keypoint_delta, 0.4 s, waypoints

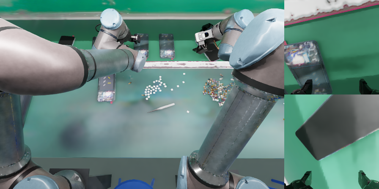R 295 737 655, -34 86 39, -25 32 -91, 88. L -80 721 656, 13 88 46, -97 3 22, 87. Camera 780, -1 91 42, 100 1 0

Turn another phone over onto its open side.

R542509476579497510472476571 L500500500495500501504500499
